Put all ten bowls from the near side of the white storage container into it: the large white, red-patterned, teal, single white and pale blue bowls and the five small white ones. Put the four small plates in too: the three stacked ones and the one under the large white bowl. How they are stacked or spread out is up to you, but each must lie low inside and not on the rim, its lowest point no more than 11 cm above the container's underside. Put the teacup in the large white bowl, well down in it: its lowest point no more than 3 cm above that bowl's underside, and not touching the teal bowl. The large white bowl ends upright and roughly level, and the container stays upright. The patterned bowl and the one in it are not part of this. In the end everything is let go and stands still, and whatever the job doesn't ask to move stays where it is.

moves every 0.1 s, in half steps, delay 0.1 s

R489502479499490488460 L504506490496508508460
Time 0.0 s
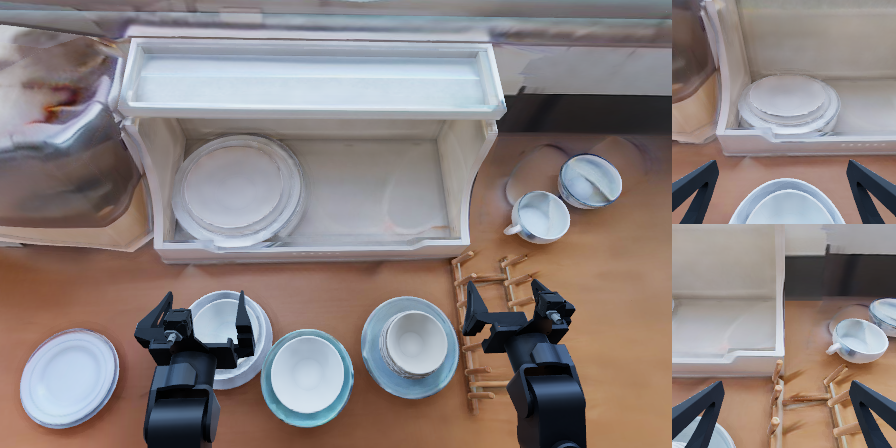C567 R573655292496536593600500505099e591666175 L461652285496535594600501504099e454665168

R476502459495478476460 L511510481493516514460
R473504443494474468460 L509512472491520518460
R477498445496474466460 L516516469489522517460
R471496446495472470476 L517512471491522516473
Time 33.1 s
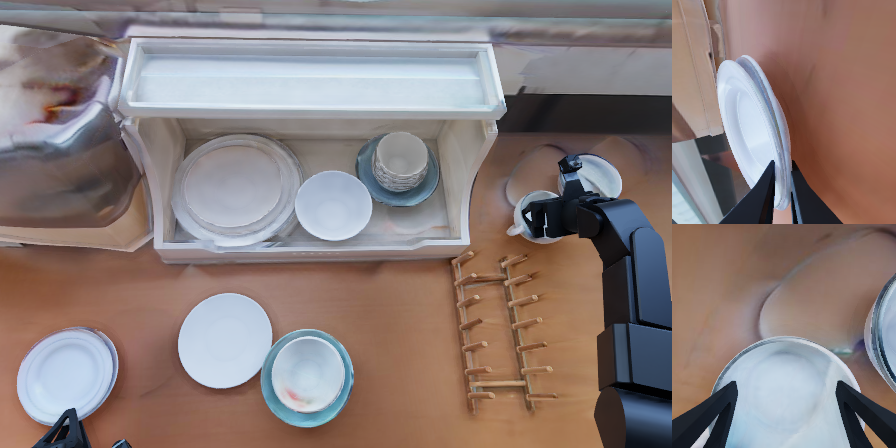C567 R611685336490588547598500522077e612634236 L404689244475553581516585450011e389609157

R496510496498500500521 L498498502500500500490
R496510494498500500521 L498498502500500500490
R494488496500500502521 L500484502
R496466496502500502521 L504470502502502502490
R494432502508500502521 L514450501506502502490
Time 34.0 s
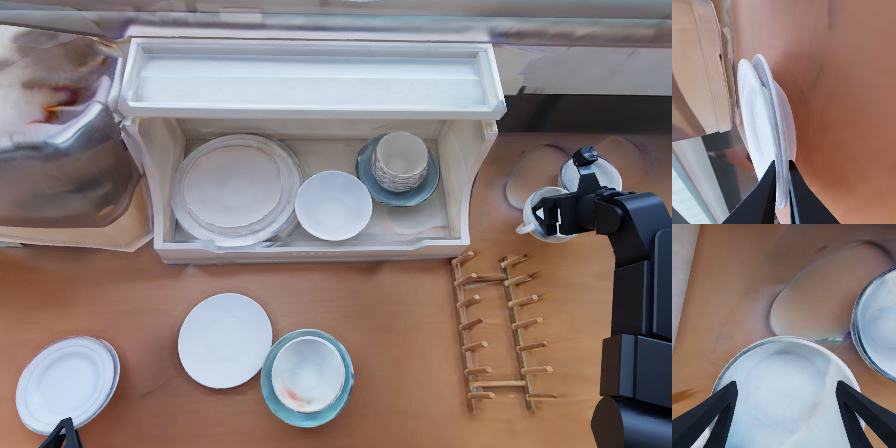C567 R610672333488588546598501522077e612637233 L407681241474552581514585449009e387603157

R505446512514502501521 L531426524516508499492
R506474506506502500521 L523448515512504501492
R506474508506502500521 L519454513510504500492
R504476508506500500521 L519456515510504498492
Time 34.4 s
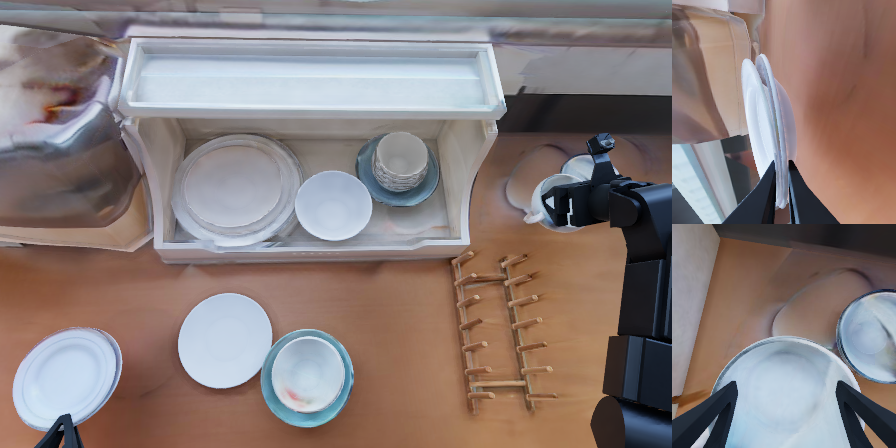C567 R610665334488586550598501522077e612637233 L411673243476548584512588454008e386598158

R504478506506500500521 L515454515510504498492
R506480506504502500521 L515454515510504498492
R506486504504500500521 L515456515510504500492
R504490504502500500521 L515460515510504498492
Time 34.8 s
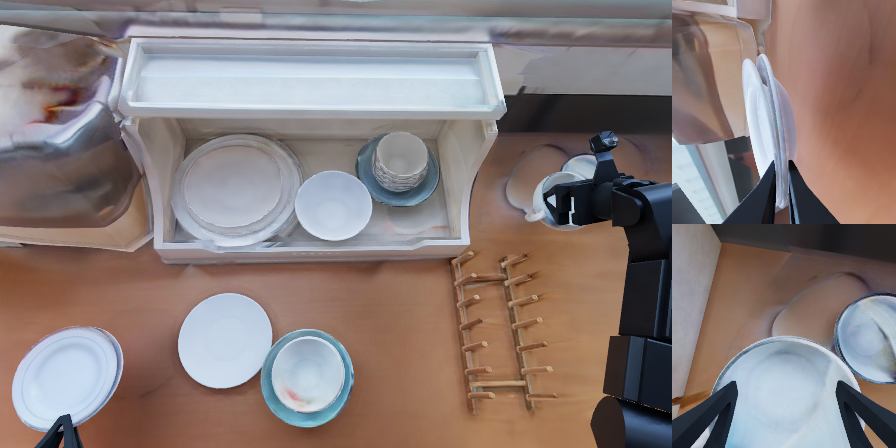C567 R610664335488585551598501522077e612637233 L413670243476547585511588455008e385597159

R504490504502500500521 L515464515510504498492
R500492504502500500521 L511468515508504498492
R500492504502500500521 L509470514508502498492
R498494502502500500521 L509470512508502500492
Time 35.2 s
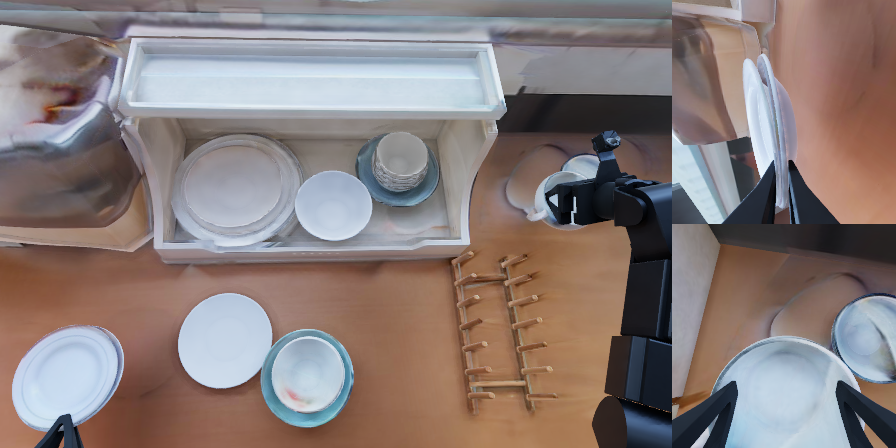C567 R611663335488585552598500521077e612637233 L413668243476546586511589455008e385596159

R500496502500500500521 L509472512508502498492
R500500500500500500521 L511472513508504498492
R500502500500500500521 L507478510506502498492
R500504498498500500521 L504488506
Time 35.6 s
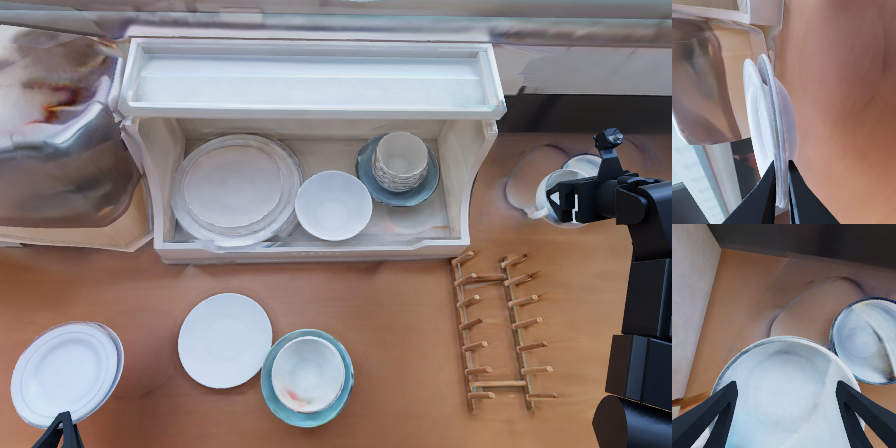C567 R611662335488584553598500521077e612637233 L414666244477544587511590457008e385595159

R500504498498500500521 L502496502
R500504500500500500521
R500504500500500500521
R500504498498500500521
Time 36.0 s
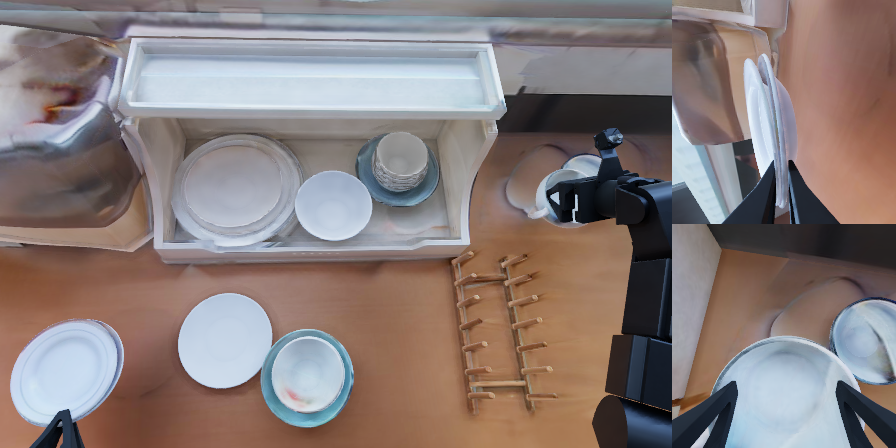C567 R611662335488584553598500521077e612637233 L414665245477543587511590458008e385595160

R500504498498500500521
R500502500500500500521
R500502500500500500521
R500502500500500500521
R475500485500498500521 L528500505500502500492
R451498470500494500521 L554500509502504500492
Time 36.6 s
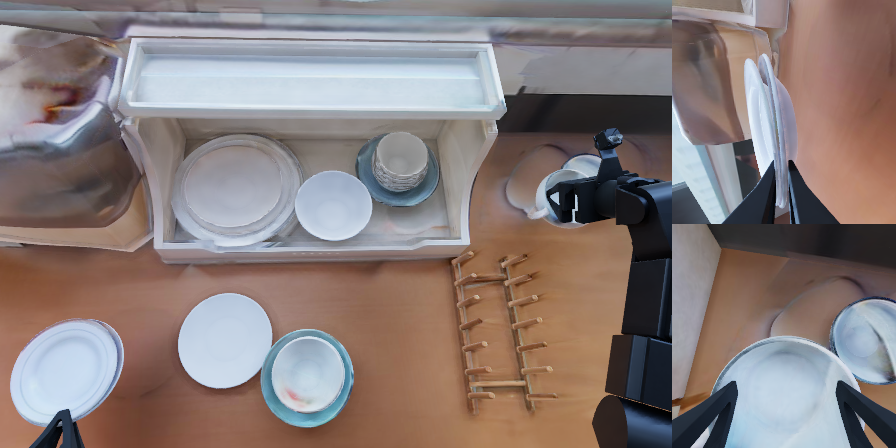C567 R611662335489585552598500521077e612637232 L415665245477543587509590458008e385596159

R430498462504492500521 L575498516504506494492
R420506458502492502521 L579498516502506494492
R412502460502490504521 L575498516502504496492
R418496462504490502521 L575498518502504496492
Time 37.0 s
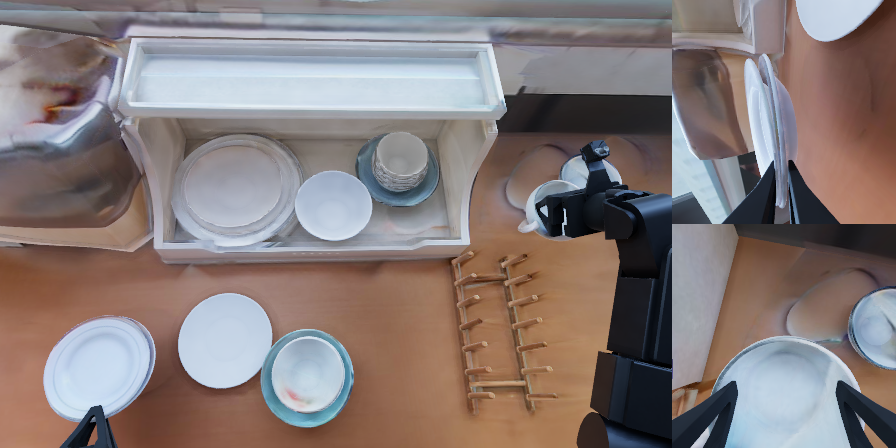C567 R603661328488585551597499524077e609643228 L426665247480543588507590458008e387605158

R424494462504492502521e481528471 L579498516502506494492
R420498460502490502521e483526471 L579496516502506494492
R420502464500488498521 L577496518502506496492
R417502474502490502521 L575496522502508496492
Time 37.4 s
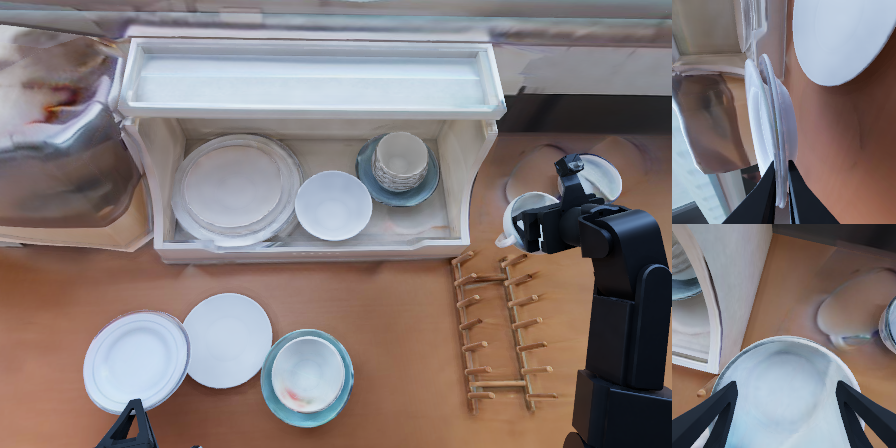C567 R592660321486585551596499528077e606648223 L439666249482543589505590458008e392616160

R405502483502490502521 L566494533502508494492
R409506487500490502521 L556494543502506496492
R406508489500490502521e476506503 L543492558502506496492
R410510492500492502521e480504505 L537496566502506496492
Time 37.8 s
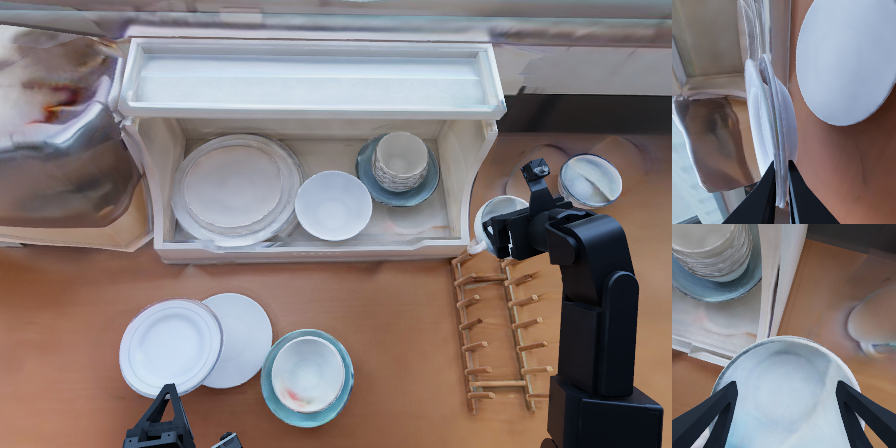C567 R578659319483584551595500532077e600650223 L450665255487542590504591458008e397626165

R412508490500488500521 L525502569502504498492
R412506492500490502521 L525508569500504498492
R406504493500490502521 L525510567
R404502493500490502521 L527506569498504498492
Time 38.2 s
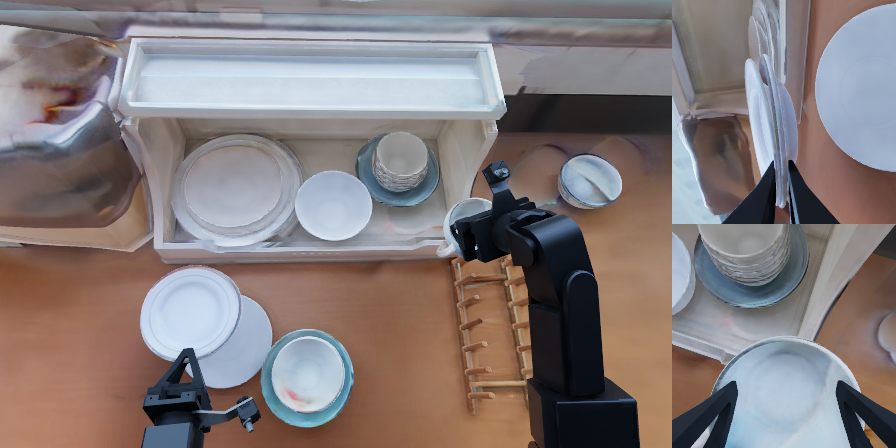C567 R564661319481585550593499536078e596651225 L455664268490541591503591459008e401632174

R408500499502490502521e467498516 L528506571498506498492
R410498504502490502521e471492523 L526504571
R413498510500490500521 L526506571500504500492
R411500514500490502521 L528506571500506498492
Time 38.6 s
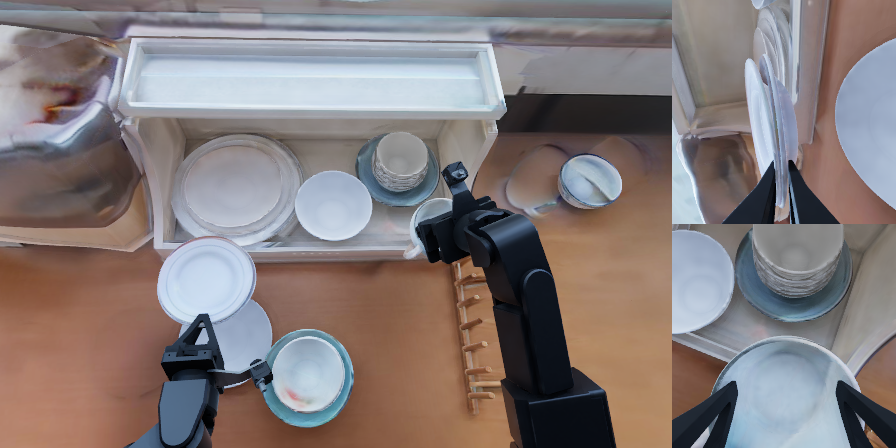C567 R550661319479584549591499541078e590650228 L459663280493541591502591459008e405636184

R407502517500490502521 L523508571
R411504518500492502521 L516506573498502500492
R413504518498492502521 L512506575
R413506516498490500521e464476534 L508506577
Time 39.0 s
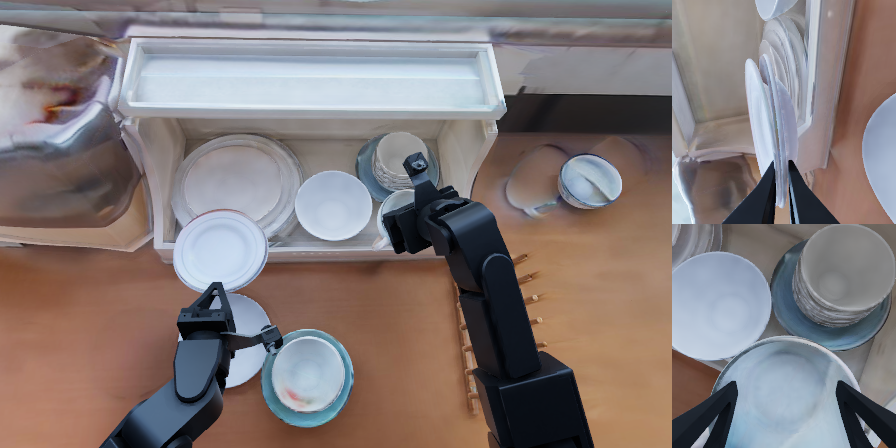C567 R536662323476584549589499545078e583648233 L462664293496541591501591459008e410639194

R413504516500490500521e466472536 L504508576
R415504514500490500521 L504510576
R409504514498492502521 L504508576
R405504511498490502521 L504506576
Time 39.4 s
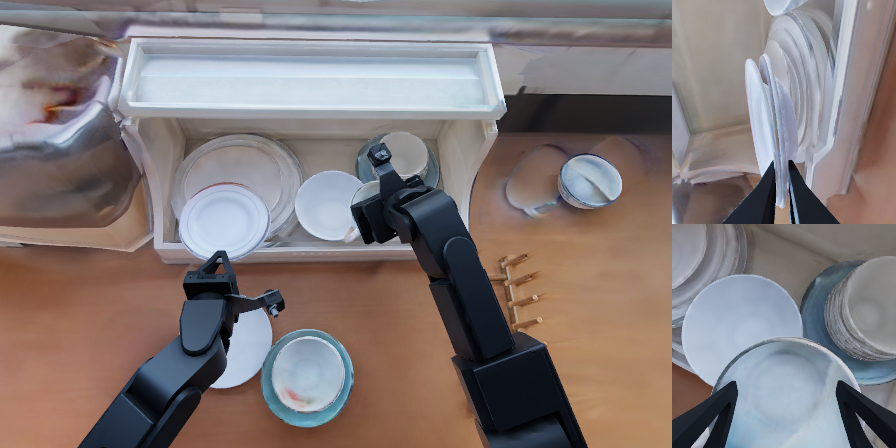C567 R524664327474584548588499548078e577643239 L462665306496541591502591459008e414639203

R417510516500490500521 L504504578
R433520519498492500521e468462534 L504504578
R458518508496496500521e485470525 L506502550
R472526509498496498521 L506508542
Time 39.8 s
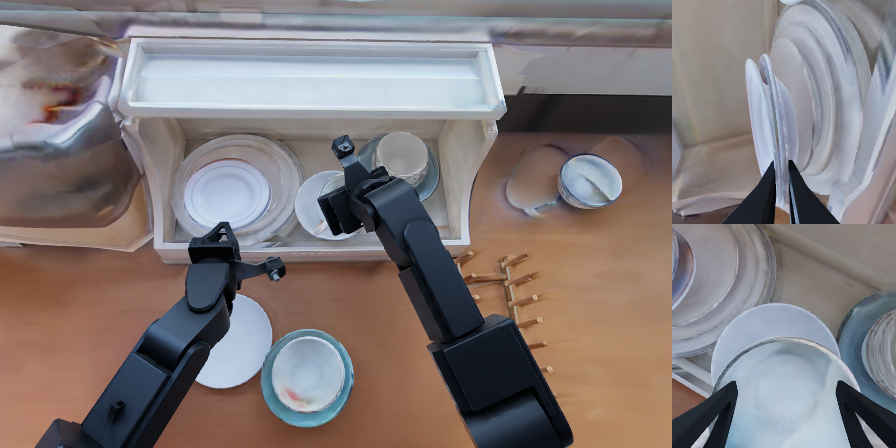C567 R512666331472584546585500552078e570637245 L461666319496541591502591459008e419638212

R475532515500498500521 L508514542496502500492
R475536511496498498521 L510514547
R470528505498496500521 L510508539
R470522501500496500521 L509508528498500500492
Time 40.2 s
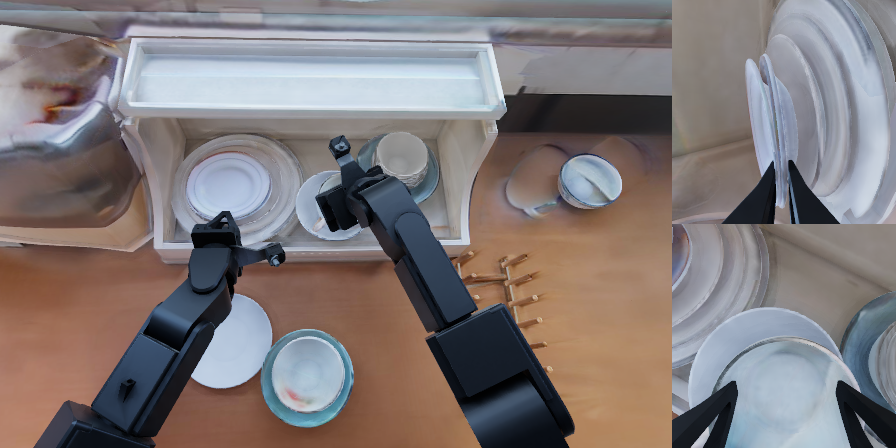C567 R511672335472584547586500551078e569634248 L461670325496543590502590457008e422637217

R478522497498498500521 L509514520
R478516497498496500521e493482512 L513510521496502500492
R478512499498496500521e495480514 L515504523
R490510504502496496521 L515498523
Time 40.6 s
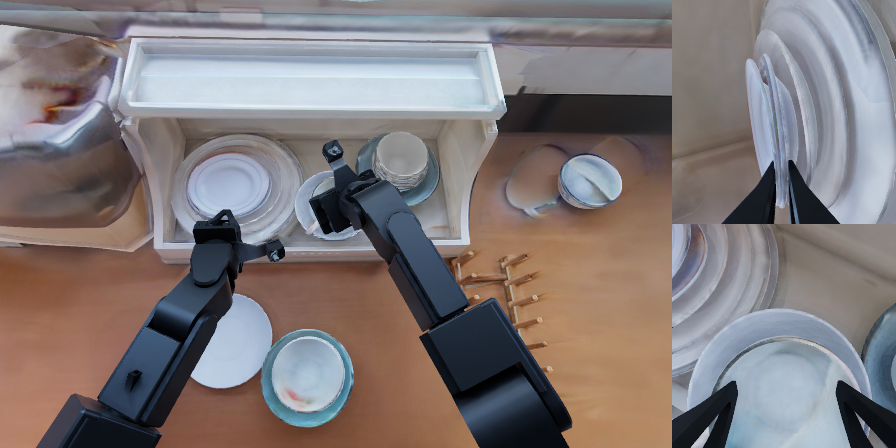C567 R508676335470584545585501553078e568632249 L460673327496545589502589455008e423637219

R490510504502500498521 L511502521498502502492
R488510501500500500521 L509506518
R490508500498498498521 L509502516
R492508496498498498521 L509502510
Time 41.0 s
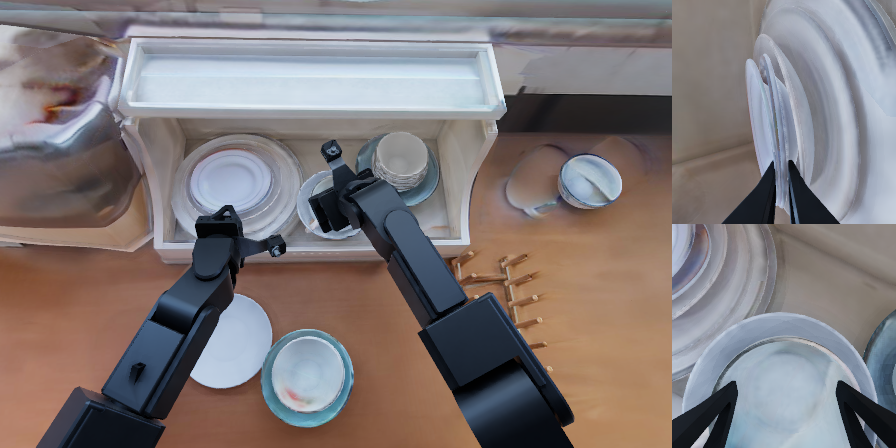C567 R508677337471584547585500553078e567630251 L461674329496545589502589455008e424637220

R490508494498498498479 L510500508498500500514
R488508491498498498479 L512502509498500500514
R488508491498498500485 L512502509498502500512
R486504493 L510502506
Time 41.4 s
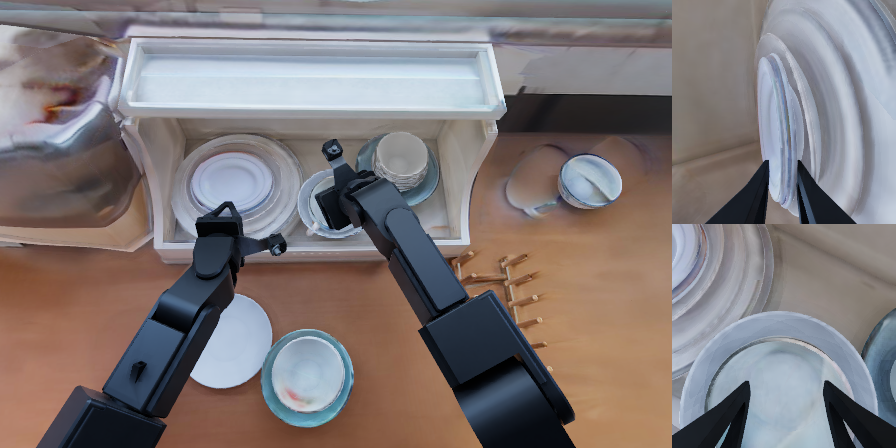C567 R509677337471584546585500553057e567630251 L461673330496545589502589455021e425637221

R488504493 L508502504
R500500500500500500500 L500500500500500500500
R500500500 L500500500
hold
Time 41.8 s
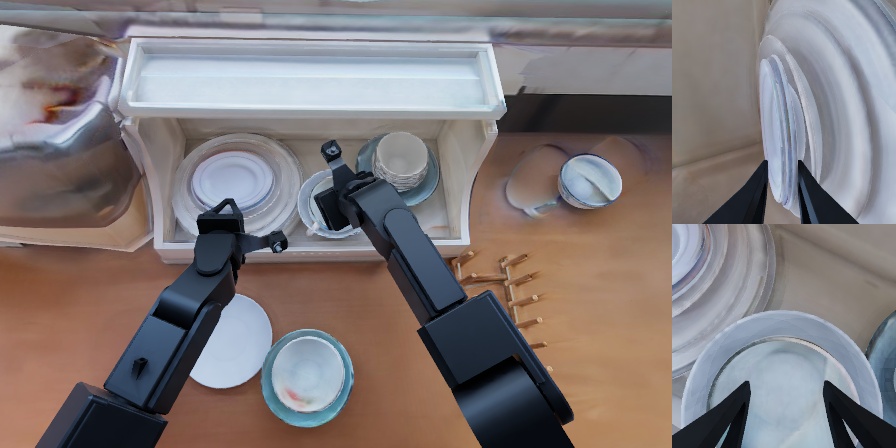C567 R508678337471584546585500553057e567630251 L461673331496545589502589455022e425636222

hold
R505474486 L500502500486500499506
R507446474500502500500 L500504498472500499506
R499444480506500504500 L498490506482500499500
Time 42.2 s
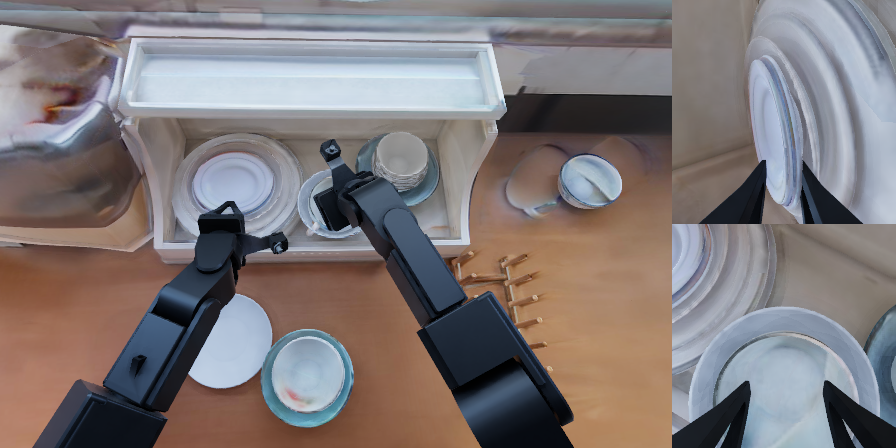C567 R507675335472585544585500553057e567631250 L462675330496552585502585448026e425635223

R519458475508506504500 L498496504478500499500
R540466462504512502500 L496508498466498498500
R541466448506512504500 L496496506466498498500
R537462450510514504500e546538464 L496496504466498496500
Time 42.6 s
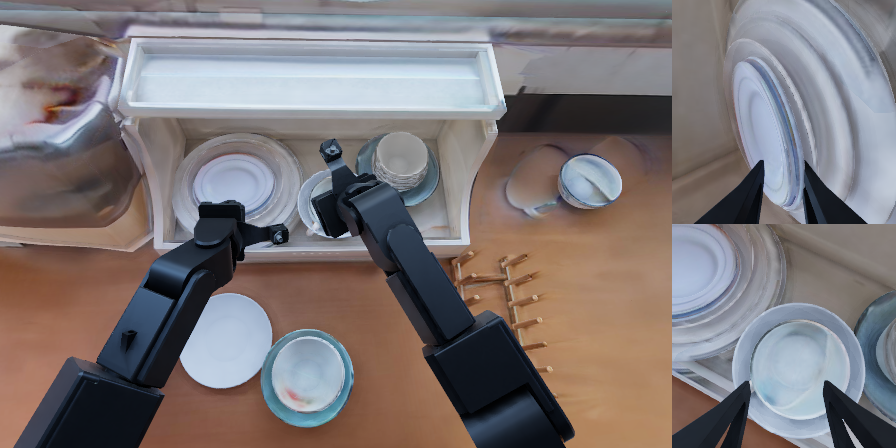C567 R509665328473584547587500549057e571637245 L462675329497569572501572431028e426630229

R540462454510512504500e550532466 L494492498472496497500
R548470454510508502500 L494488494478496497500
R556484457510510504500 L497482478490498498500
R562494457510508504500 L498476468
